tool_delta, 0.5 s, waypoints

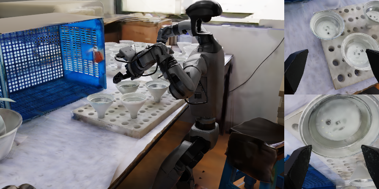R 79 433 1589, -22 96 -15, 55 0 -84, 66. L -70 348 1071, -50 60 62, 75 -5 66, 82. Camera 590, 0 36 93, 100 0 0

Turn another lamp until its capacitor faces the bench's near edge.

R503506534503501518505
